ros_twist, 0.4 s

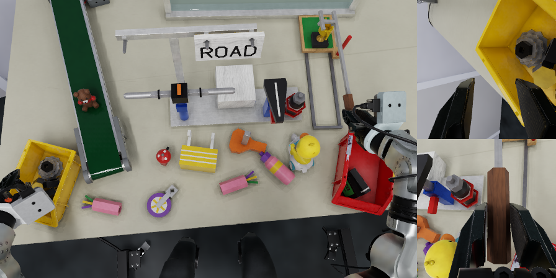R 389 -289 148, 77 22 -60, 11 -97 -21, 20. L 262 394 124, 80 7 -60, -57 -24 -78, 36. Camera 138 14 821, 28 0 -96, -2 -100 0

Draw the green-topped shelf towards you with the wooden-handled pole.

right_twist: {linear: {x: 0.046, y: -0.010, z: -0.011}, angular: {x: -0.08, y: 0.31, z: -0.50}}
right_gripper: {position: 0.008}
left_twist: {linear: {x: 0.000, y: 0.000, z: 0.000}, angular: {x: 0.00, y: 0.00, z: 0.00}}
left_gripper: {position: 0.037}
